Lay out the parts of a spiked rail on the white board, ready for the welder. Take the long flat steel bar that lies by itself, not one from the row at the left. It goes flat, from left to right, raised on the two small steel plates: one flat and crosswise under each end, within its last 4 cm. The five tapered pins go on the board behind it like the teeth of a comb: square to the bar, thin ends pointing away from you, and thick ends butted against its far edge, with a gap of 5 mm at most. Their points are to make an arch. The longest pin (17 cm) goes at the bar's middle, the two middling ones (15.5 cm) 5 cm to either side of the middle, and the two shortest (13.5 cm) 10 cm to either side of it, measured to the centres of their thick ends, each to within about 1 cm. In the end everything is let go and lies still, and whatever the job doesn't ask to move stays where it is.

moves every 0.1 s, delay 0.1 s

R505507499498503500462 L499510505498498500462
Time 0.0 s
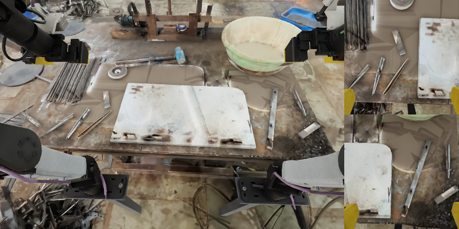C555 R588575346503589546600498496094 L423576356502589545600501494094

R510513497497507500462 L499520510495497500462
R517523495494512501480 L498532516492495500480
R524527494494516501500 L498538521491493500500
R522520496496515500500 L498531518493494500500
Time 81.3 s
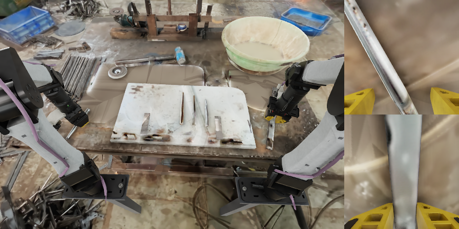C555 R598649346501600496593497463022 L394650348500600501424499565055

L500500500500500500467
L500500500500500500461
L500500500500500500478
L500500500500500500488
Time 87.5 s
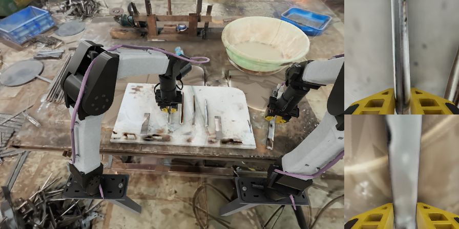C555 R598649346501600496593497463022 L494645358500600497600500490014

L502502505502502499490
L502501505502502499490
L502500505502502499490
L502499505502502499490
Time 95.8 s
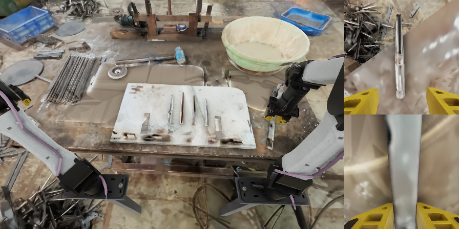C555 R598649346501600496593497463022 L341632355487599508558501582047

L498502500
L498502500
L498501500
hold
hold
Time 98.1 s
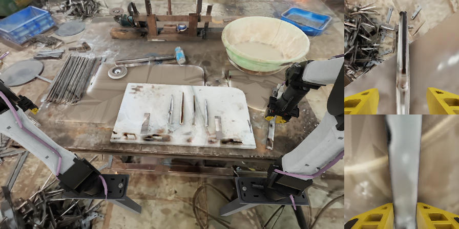C555 R598649346501600496593497463022 L339646355485598509556501583047

L505512498499503499500
L505510498
L505509498499502498500
L506509497499502498500
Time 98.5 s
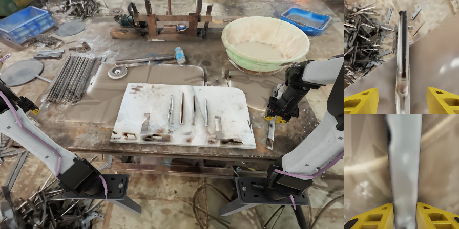C555 R598649346501600496593497463022 L339647355485598510557501582047

L506509497498502498500
L505507498
L503504499
L502501500
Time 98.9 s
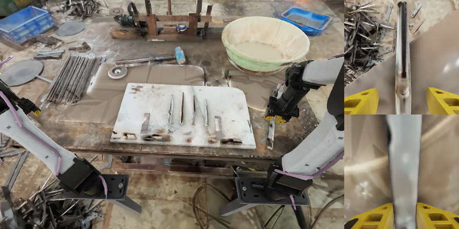C555 R598649346501600496593497463022 L340649355486599509558501582047

L502500500
hold
hold
L501500500500500500460
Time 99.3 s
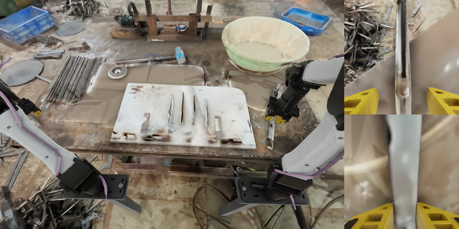C555 R598649346501600496593497463022 L340650354486599508558501581047

L501500499500500500460
L501500499500500500474
L500499500500500500488
L500499500500500500488
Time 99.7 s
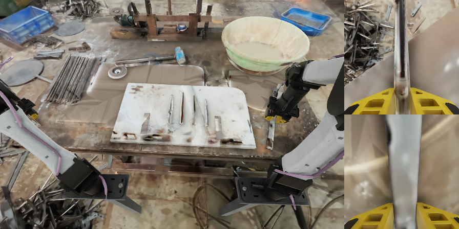C555 R598649346501600496593497463022 L340650354486599508558501581013

L500499500500500500488
L500499500
L500499500
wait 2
L497480502503500504490
L494461504507500508490
L501444505507502509490
L507429507508503510490
L520436508507506508490
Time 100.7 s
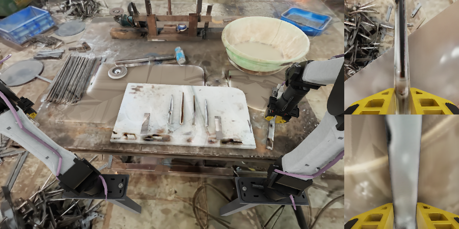C555 R598649346501600496593497463022 L341644354485598510558501581013

L532453507505509506490
L534473506503509503490
L537486504501509501490
L536488504502509501490
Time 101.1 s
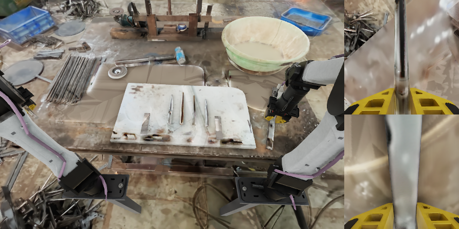C555 R598649346501600496593497463022 L351633355482597514564501576013

L529486505503507503490
L530482507505508504490
L531482509505509505490
L531484508505509504490
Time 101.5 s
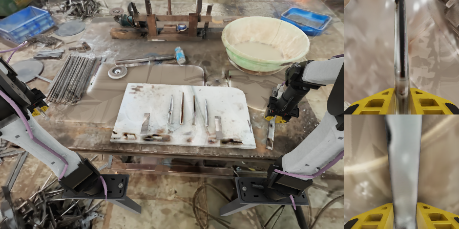C555 R598649346501600496593497463022 L364634354486598513571501571013

L534484509505509504490
L534485509505509504490
L538486509505509504490
L524486509506506504490
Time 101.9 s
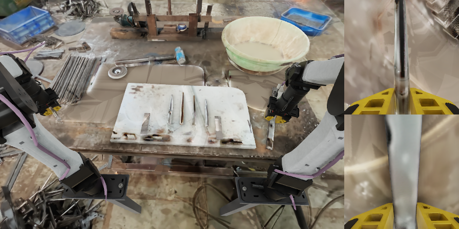C555 R598649346501600496593497463022 L378634355488598514579501562013

L524487508506505503490
L527488508506505503490
L531489507505505503490
L536488509505507503490
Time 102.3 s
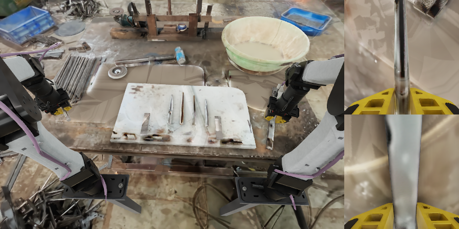C555 R598649346501600496593497463022 L389634355490598515584500554013

L536488509505506503490
L528489506505504503490
L530490506504504502490
L532490505504504502490
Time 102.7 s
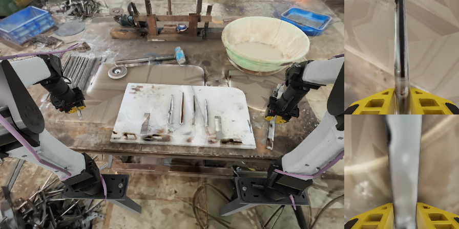C555 R598649346501600496593497463022 L402634356492598516590500544013

L525490505504503502490
L529491504504504502490
L531491504504504502490
L523491504504502502490
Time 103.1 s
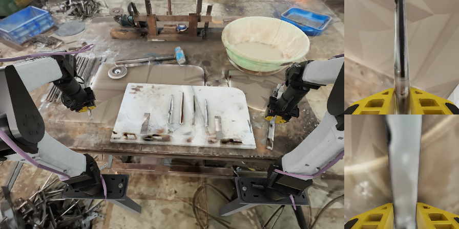C555 R598649346501600496593497463022 L413634357494598517593500537013

L528491505504503501490
L530491505503503501490
L522491504503501502490
L528492504503503501490
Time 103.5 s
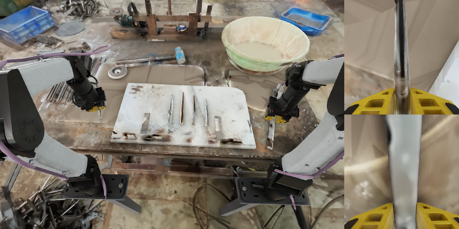C555 R598649346501600496593497463022 L424635357495599516596500529013

L530492504504503501490
L521492504504501502490
L527493505503503501490
L530493505503503501490
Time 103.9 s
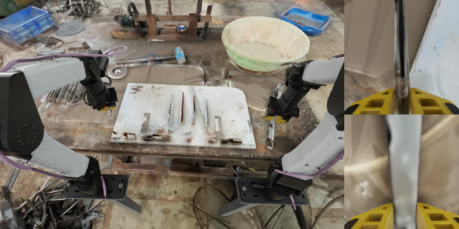C555 R598649346501600496593497463022 L435635357497599516598500521013

L523493505503502501490
L529494507503503501490
L532493509503503501490
L527493511503502501490
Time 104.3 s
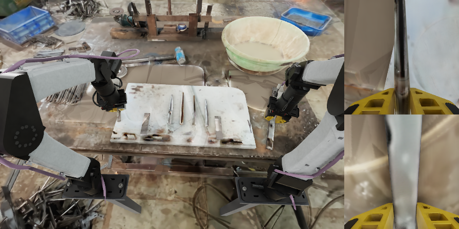C555 R598649346501600496593497463022 L444636355497599515599501514014

L533491512504504500490
L534490512504504500490
L531490512504503500490
L536491511504504499490
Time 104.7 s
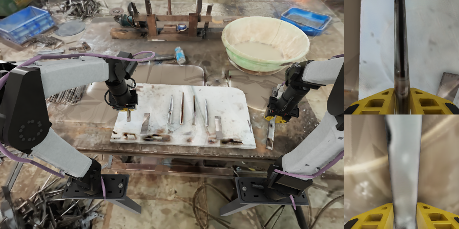C555 R598649346501600496593497463022 L455636356498599514600501506014

L538492511504504499490
L538492511503504499490
L541495511503505499490
L539497510503504500490
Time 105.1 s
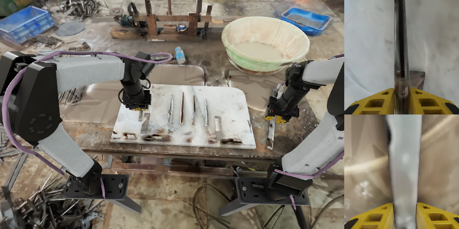C555 R598649346501600496593497463022 L467637356500599514600501497014

L537498509503504500490
L532497509504503499490
L522500511504501499490
L515503512505500499490
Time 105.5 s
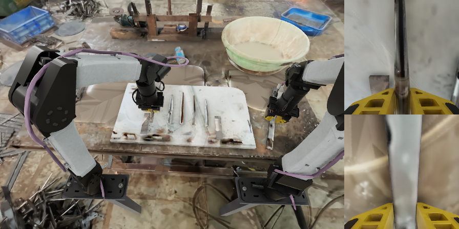C555 R598649346501600496593497463022 L478639356500599512599501489014

L512505512505499499490
L511503512505499498490
L509502510505499498490
L506503509504499499490
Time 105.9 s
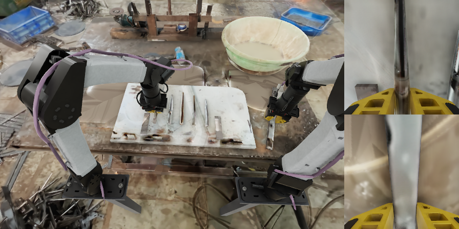C555 R598649346501600496593497463022 L481642357501599513599501488014

L505505507504498499490
L504507506503498500490
L503506505503498500490
L503504506503499500490
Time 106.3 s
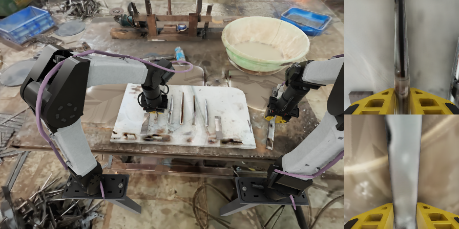C555 R598649346501600496593497463022 L481644357501599513599501488014

L503501506503499500490
L503499506503499500490
L503498506503499500490
L503497505503499500490
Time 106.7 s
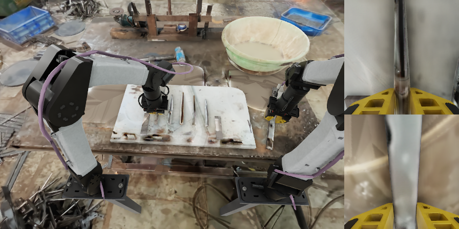C555 R598649346501600496593497463022 L482646357501599513599501488014

L502497505503499500490
L502498505503498500490
L501498505503498500490
L501498504
L501498502
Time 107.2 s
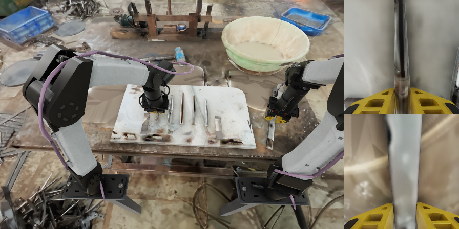C555 R598649346501600496593497463022 L482645358501599516599501489014

L501498501
hold
hold
hold
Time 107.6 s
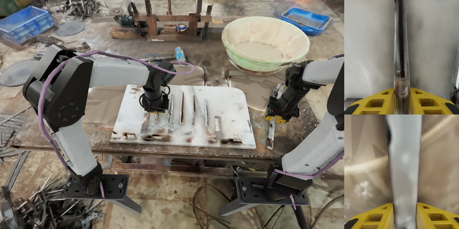C555 R598649346501600496593497463022 L482645358500599516599501490014

hold
hold
L501499501500501499525
L500499501500501499525
L500499501500501499520
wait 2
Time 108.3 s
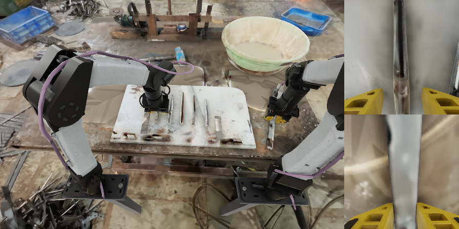C555 R598649346501600496593497463022 L482645359501599517599501490037

hold
R502488503505500499490 L502492501501501498500
R503476506509500497490 L503485502503500497500
R504466504513500495490 L504479503505500496500
R505458502517500494490 L504474503506500495500
R502455495515499495490 L503473502506500494500
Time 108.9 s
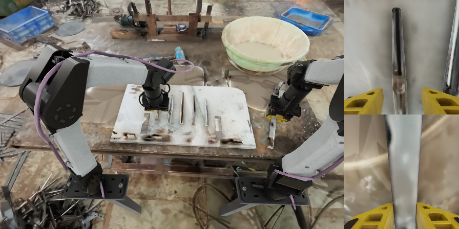C555 R598645346503600502593498463022 L483642359503598519599499489037

R499456489510497497490 L502475502506500495500
R486462487505489498490 L501477501505500496500
R475466486502482499490 L500479500504500496500
R478475491501484500490 L499485499502500498500
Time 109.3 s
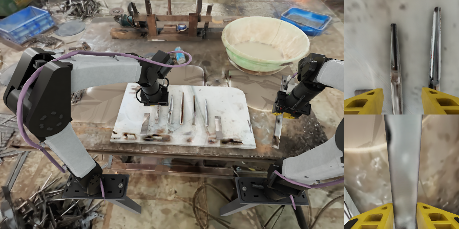C555 R597634342506599510594498465022 L484635361508596526599495489037

R471480495501480500490 L497485499
R467484498501478500490 L495485499
R460485502502473500490 L488483500
R457485503503471500490 L482482500
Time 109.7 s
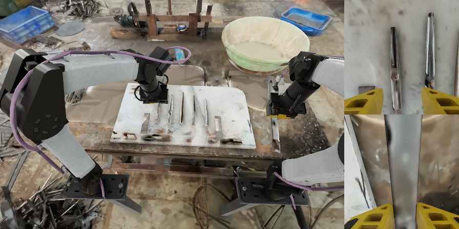C555 R587631338504600507599498484022 L484631361509596527599494488037

R458487505503472500490 L477484501499500501500
R458488506503472500490 L477486501
R458488507503472501490 L478489500499501502500
R458488508503472501490 L478491499
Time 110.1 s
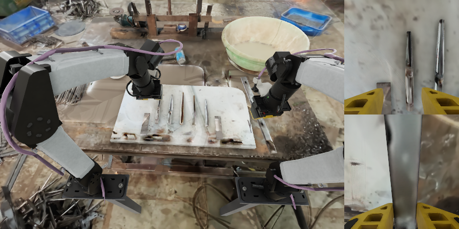C555 R574631337502600505599497514022 L477626362508596528599494490037

R457488508502472501490 L478492499
R456489506502472501490 L477494499499501501500
R455489502502472501490 L477496499
R456489498502472501490 L478498498498502502500
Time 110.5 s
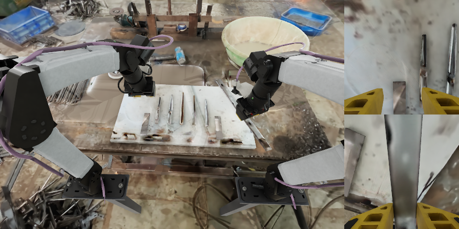C555 R561631337501600504591497542022 L470623364507596528599495490037

R455490497502472501490 L478499497497502502500
R455490496501472501490 L479499496497502502500
R455490496501472501490 L479498496498502502500
R455490496501472501490 L480497497
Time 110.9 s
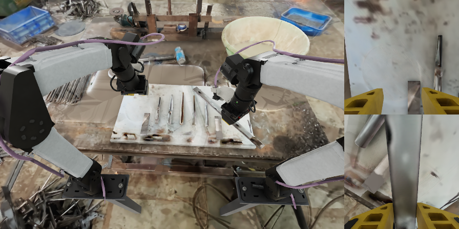C555 R547631334501600502575498566022 L464623365505596527599497490037

R455490496502472501490 L480497497
R455490495501472501490 L479498497498501501500
R455490495501472500490 L479500497497501501500
R455490495501472500490 L480500496497501501500
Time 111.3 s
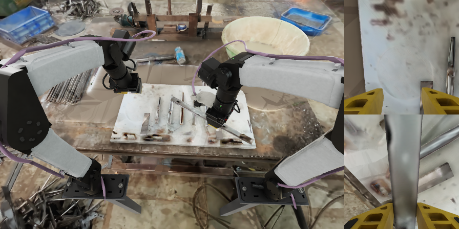C555 R533631332502600501553498585022 L457621366504596527600499490037

R457491494502473500490 L482499497
R463491495502476500490 L485498497499502501500
R470491496502479500490 L488497498
R475490498502483500490 L489497498
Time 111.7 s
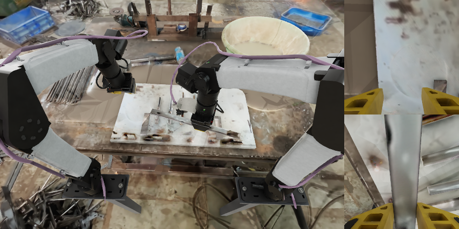C555 R520631329503600501530498596022 L452622366502597526600500490037

R479490499502485501490 L489497498
R482490499501487501490 L490497498
R485491499501489501490 L492496498
R487491499501491501490 L494497498499501500500
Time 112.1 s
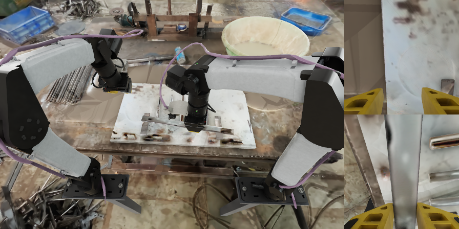C555 R515631328504600501517498599022 L448621367502597525599501490037

R488491498502492501490 L494496498
R488491499502492501490 L493496499
R487491500502492501490 L491496499
R488491500501493501490 L492497499
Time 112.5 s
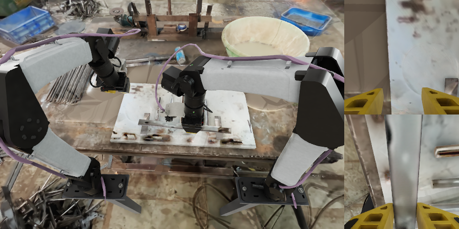C555 R513631327504600502511498599022 L446621367501597525599502489037

R491491501501495501490 L495497499
R494491500501496502490 L498497499
R495491500501497502490 L500497499
R495491500501497502490 L500497499
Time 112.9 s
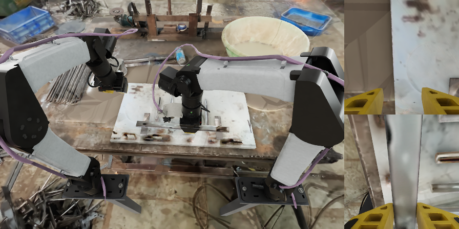C555 R511631327505600502508498600022 L445621367501597524599502489037

R495491500501497502490 L500497499
R495492501502497502490 L500497499
R496493501 L500497499
R498496500 L500497500
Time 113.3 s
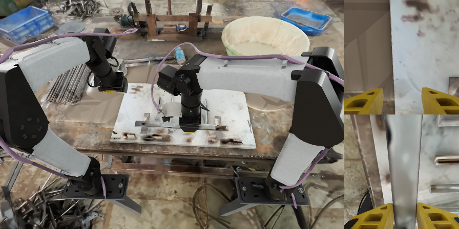C555 R510630327504600502506498600022 L445621366501597524599501489037

R499496500 L500498500
R499497501
R500497501
R500497501
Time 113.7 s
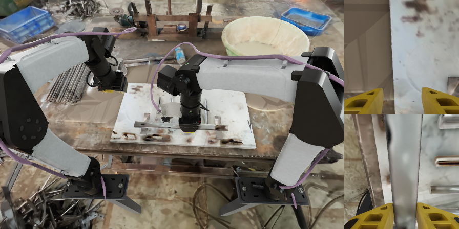C555 R510629327504600502505497600022 L445620366502597525599501489037

R500497501
R500497501
R500497501
hold
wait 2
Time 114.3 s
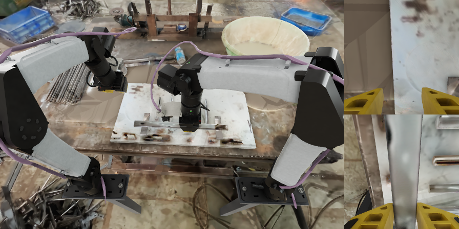C555 R510628327503600503505497600022 L445620366502597524599501489037

hold
R500507505
R500515509
R500523512
R500530512
R503531509
R504533505497501497490
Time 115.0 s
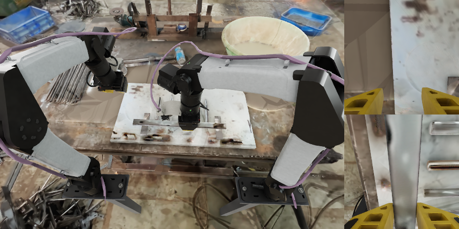C555 R509630330501600505504495600022 L445620366502597524599501489037

R504531503497501497490
R503530502498501498490
R504529501498501497490
R504528501497501497490
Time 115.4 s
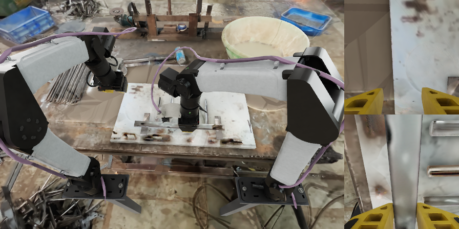C555 R509635331501600505504495600022 L445620366502597525599501489037

R504527501497501497490
R504527500497501497490
R506524499497501497490
R506523499497501497490
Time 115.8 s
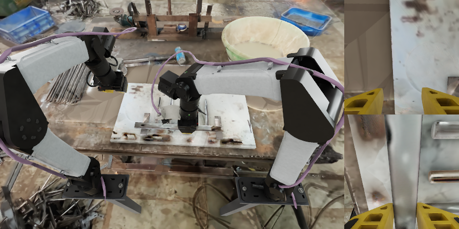C555 R509638331501600505504495600022 L445620366502597525599501489037

R506522499497501497490
R506521499497501497490
R506520499497501497490
R507519499497501497490
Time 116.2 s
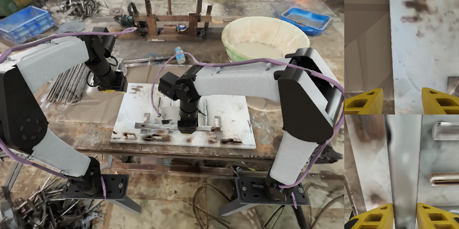C555 R508639331500600505504495600022 L445620366502597525599501489037

R507519498497501497490
R507519498497501496490
R506516498497501497490
R503509499
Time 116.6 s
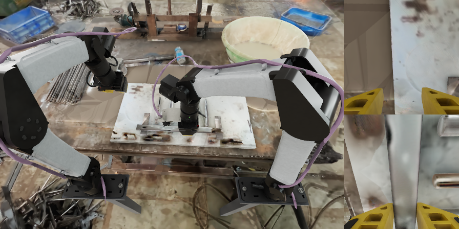C555 R510642331503600504504496600022 L445620366502597525599501489037

R501502500
hold
hold
R501499503
